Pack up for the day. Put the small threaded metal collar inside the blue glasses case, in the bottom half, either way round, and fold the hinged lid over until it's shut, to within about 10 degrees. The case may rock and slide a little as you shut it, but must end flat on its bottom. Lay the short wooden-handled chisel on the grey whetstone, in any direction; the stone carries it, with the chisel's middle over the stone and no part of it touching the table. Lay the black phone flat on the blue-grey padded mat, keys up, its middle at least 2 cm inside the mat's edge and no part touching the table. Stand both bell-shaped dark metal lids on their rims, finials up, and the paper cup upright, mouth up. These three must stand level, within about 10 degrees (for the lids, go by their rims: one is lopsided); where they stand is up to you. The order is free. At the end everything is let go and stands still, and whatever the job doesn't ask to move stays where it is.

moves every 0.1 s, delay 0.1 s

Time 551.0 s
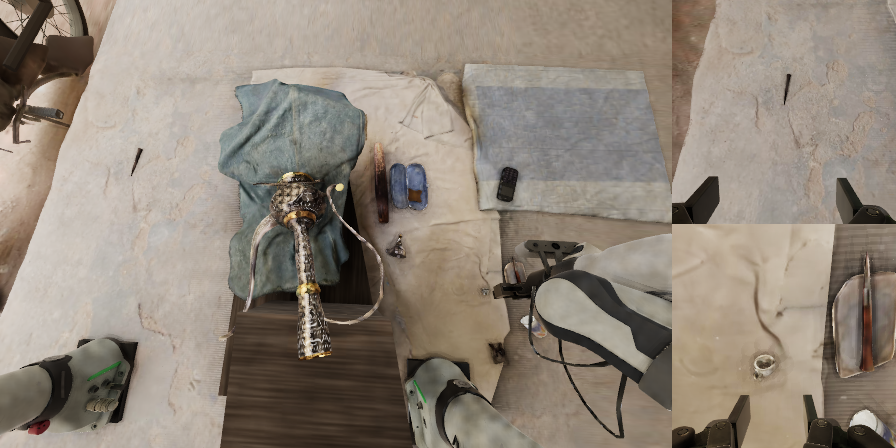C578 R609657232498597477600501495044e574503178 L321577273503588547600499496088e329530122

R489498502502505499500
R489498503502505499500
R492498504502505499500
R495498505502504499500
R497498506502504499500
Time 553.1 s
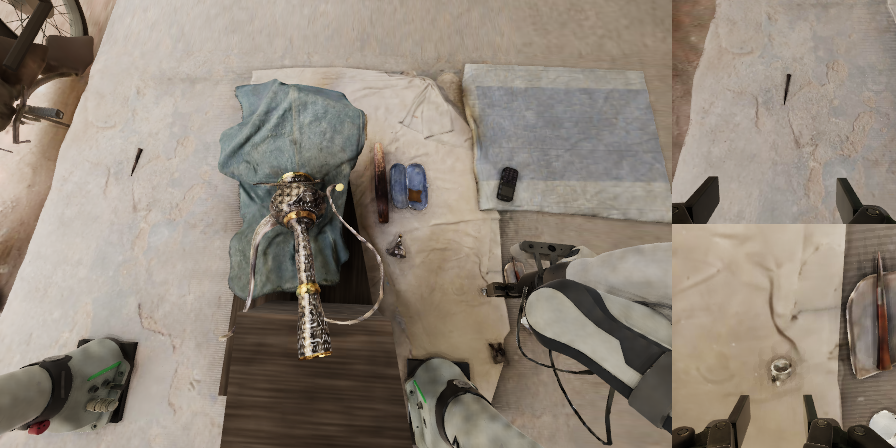C578 R605658233498598482600500491044e573503176 L321577273503588547600499496088e329530122

R503527501496493500500
R504525502496494500500
R505523503497495500500
R506521505497495500500
R507519505497495500500
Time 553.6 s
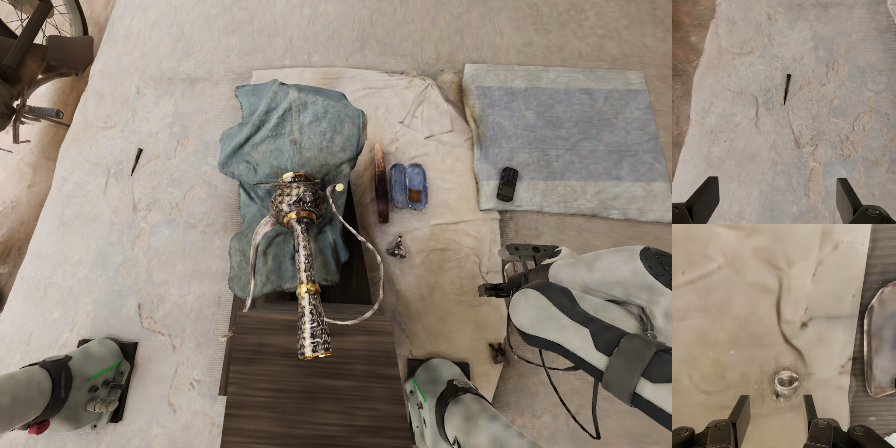C578 R604664232499598482600501496044e575503184 L321577273503588547600499496088e329530122

R507519506497495500500
R506518506497496500500
R506518506497496500500
R506516505497496500500
R506513505497497500500
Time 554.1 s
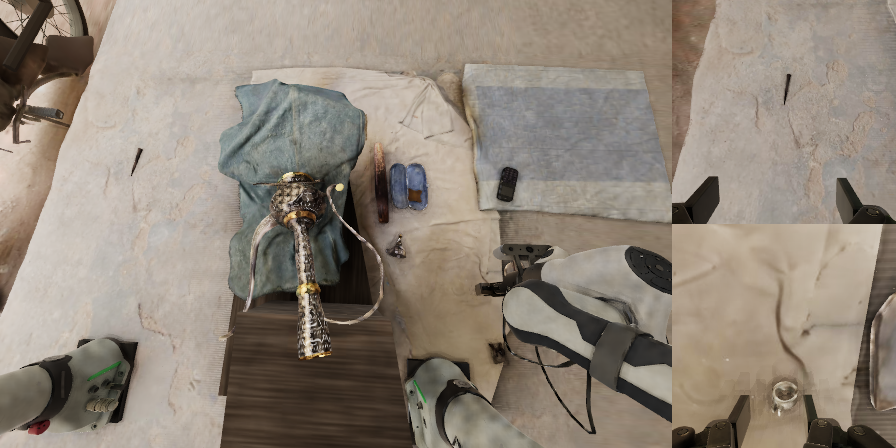C578 R605668233499598481600501498044e577505188 L321577273503588547600499496088e329530122

R505511505497497500500
R505509505498497500500
R505509505498497500500
R505509504498497500500
R504508503498498500500
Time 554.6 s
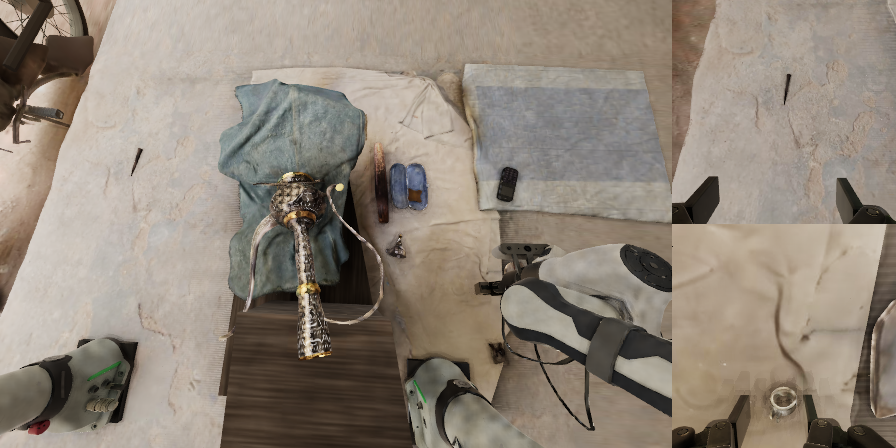C578 R605669233499598481600500499044e578505191 L321577273503588547600499496088e329530122

R503508501
R502506500
R501503499
hold
R500497499
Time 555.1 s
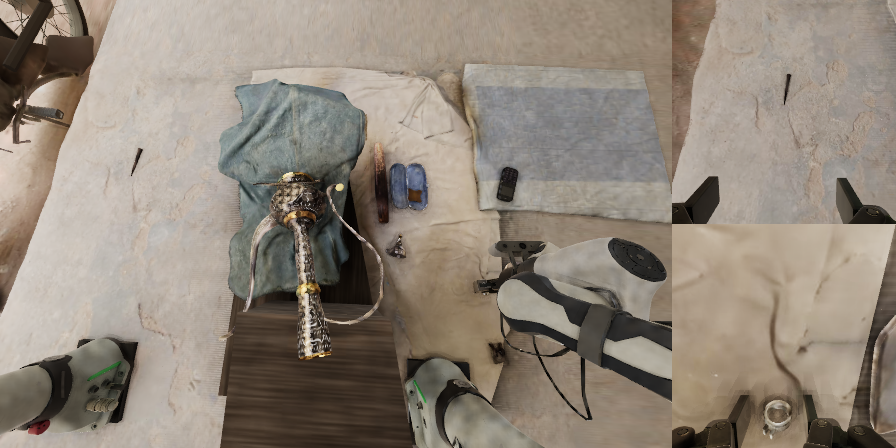C578 R606672234500598479600500501044e579507195 L321577273503588547600499496088e329530122

R500496499
R500496499
R500496499
R500496499
R499496499
R499496499
R498497499
R498498498
R497499497
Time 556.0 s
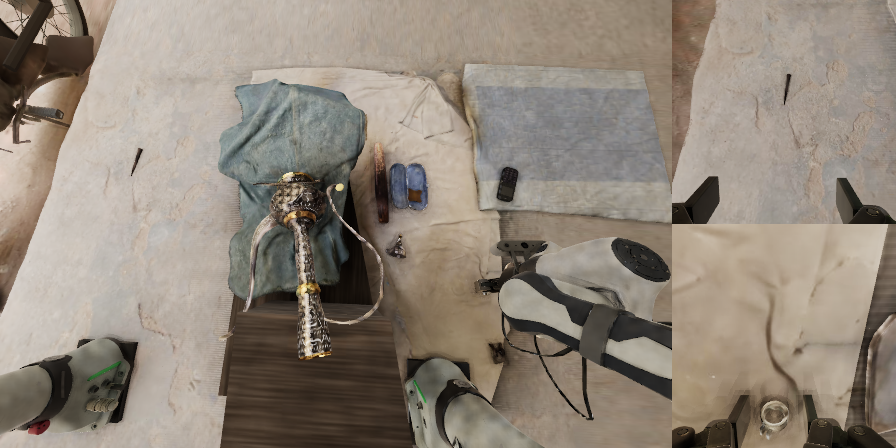C578 R607671235500598480600500500044e579506195 L321577273503588547600499496088e329530122

R497500496
R498500497
R499500498
hold
hold
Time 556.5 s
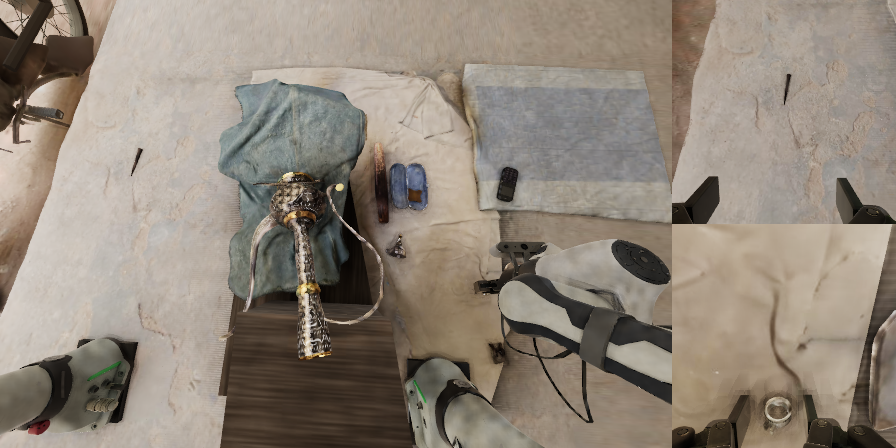C578 R606671234500598480600500500044e579506194 L321577273503588547600499496088e329530122

hold
R500500500499500500460
R500500500499500500460
R500500500499500500460
R501500500500500500474
R501500501500500500480
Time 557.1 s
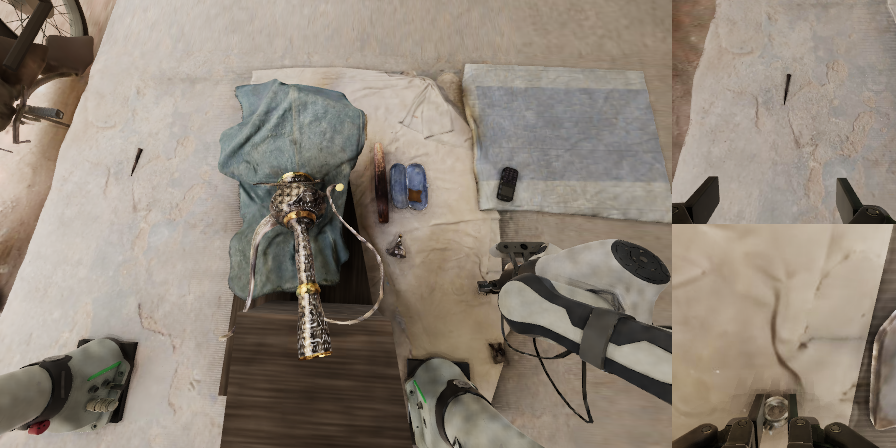C578 R606671234500598479600501501020e579506194 L321577273503588547600499496088e329530122

R501500501500500500480
R501500501500500500480
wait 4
R501485501
R501471501
R501457501
R501448502
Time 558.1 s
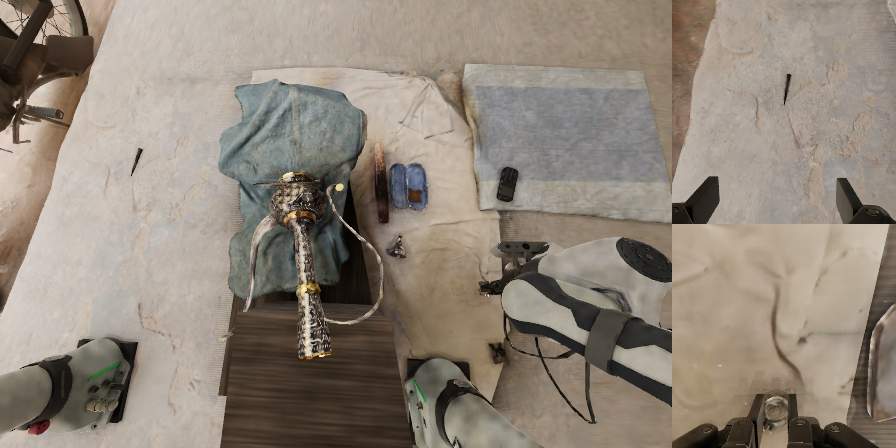C578 R606668233499598478600501500020e578505191 L321577273503588547600499496088e329530122

R500460502
R500474501
R500490499
R499501496
R499505495
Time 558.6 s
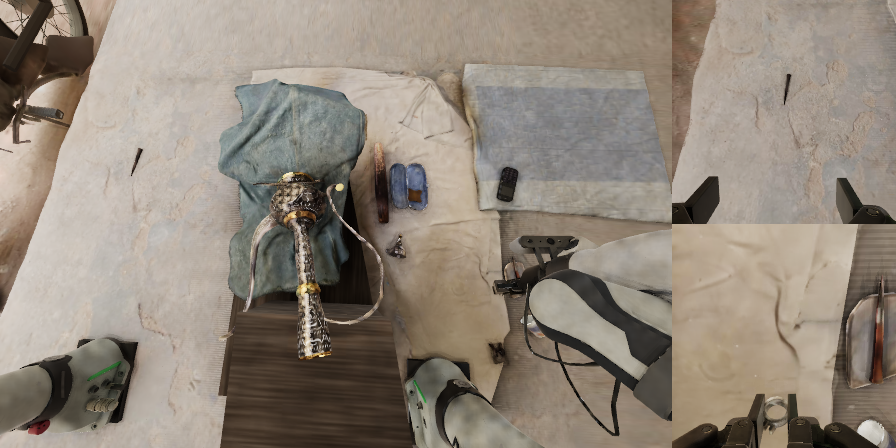C578 R606655235499598480600501500020e573502176 L321577273503588547600499496088e329530122

R500505496
R501504498
R502503499
R503502501
R503502501
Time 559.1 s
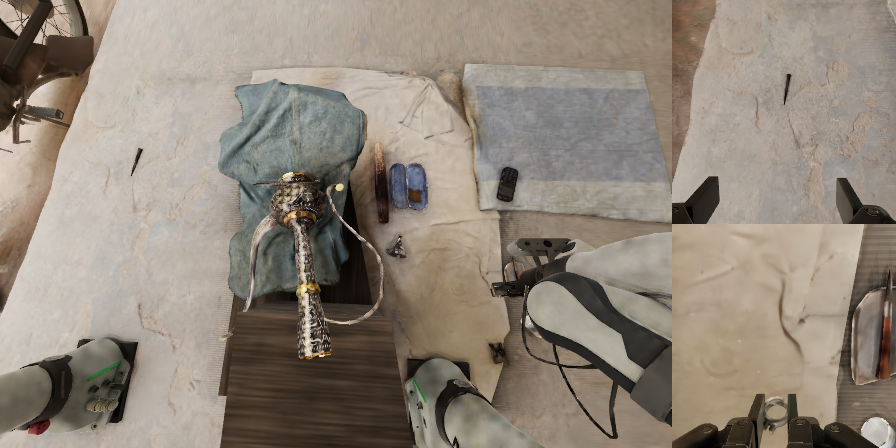C578 R605656234499598479600502500020e573502176 L321577273503588547600499496088e329530122

R503502501
R502502500
R502502500
R501502500
hold
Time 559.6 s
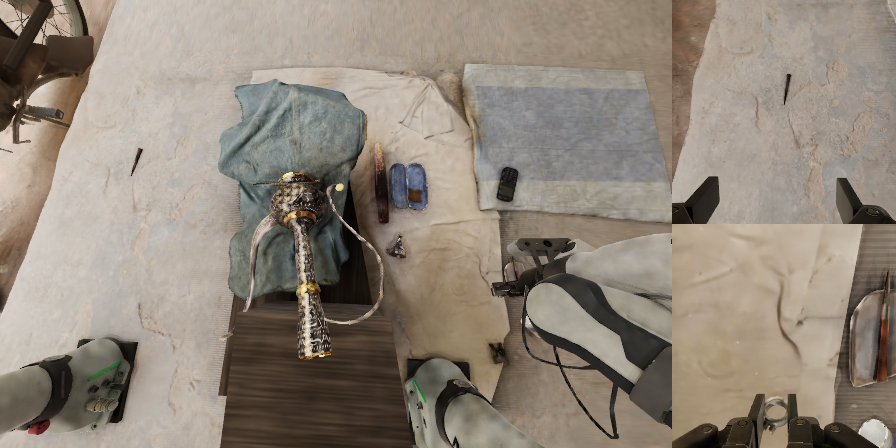C578 R606656234499598480600501501020e573502176 L321577273503588547600499496088e329530122

hold
hold
hold
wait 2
R495499514500507499490
R488499528501513499490
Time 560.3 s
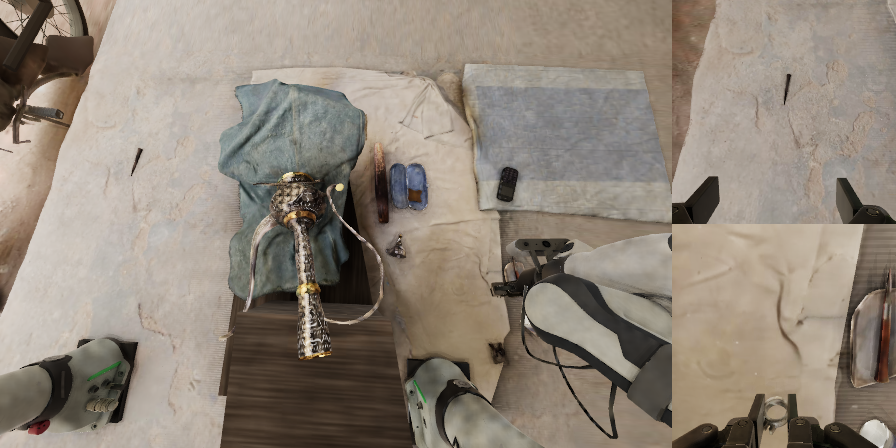C578 R606657234499598480600501500020e573503177 L321577273503588547600499496088e329530122

R484499535501515499490
R477500544501517500490
R473501549501519501490
R474502546501518502490
R473502547501519502490
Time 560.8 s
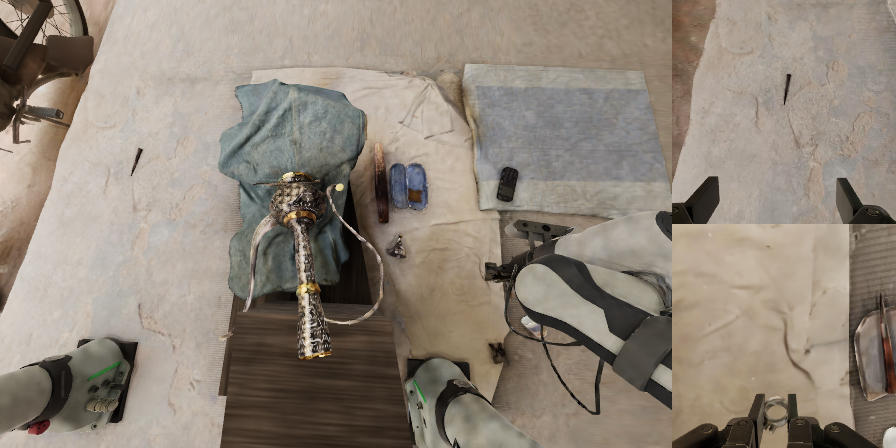C578 R601656245499598482598497481020e573503182 L321577273503588547600499496088e329530122

R473502548501520503490
R474502544501519503490
R473501546501519503490
R471501547500520503490
R472501545500519503490
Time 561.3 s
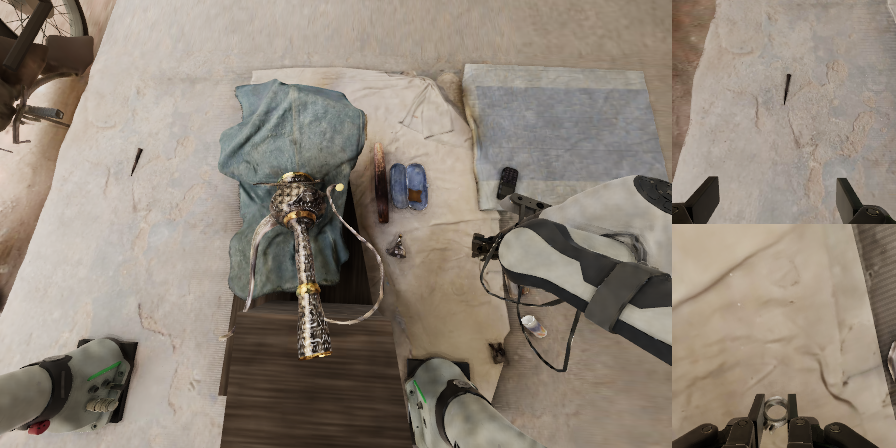C578 R595656260496599485591497459020e573505191 L321577273503588547600499496088e329530122

R470501546500519503490
R469500547500520504490
R470500543500519504490
R469500545499520505490
R468499546499520505490
